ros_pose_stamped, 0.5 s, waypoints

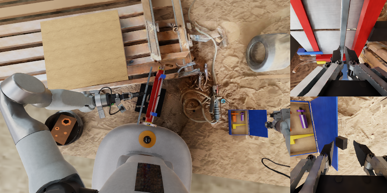R 282 -740 156, 4 -31 -95, 12 -94 31, 41. L 345 57 329, 31 -95 -10, 2 11 -99, 10. Camera 258 37 1233, 8 1 -100, 13 -99 0
right_pose: {position: {x: 0.2816, y: -0.7401, z: 0.1558}, orientation: {x: 0.985, y: 0.062, z: 0.010, w: 0.158}}
right_gripper: {position: 0.0405}
left_pose: {position: {x: 0.3451, y: 0.0573, z: 0.3291}, orientation: {x: -0.099, y: 0.735, z: -0.660, w: 0.121}}
left_gripper: {position: 0.0098}

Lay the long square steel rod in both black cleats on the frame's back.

right_pose: {position: {x: 0.2815, y: -0.7402, z: 0.1557}, orientation: {x: 0.985, y: 0.063, z: 0.010, w: 0.158}}
right_gripper: {position: 0.0407}
left_pose: {position: {x: 0.3451, y: 0.0424, z: 0.3265}, orientation: {x: -0.102, y: 0.733, z: -0.662, w: 0.116}}
left_gripper: {position: 0.0000}
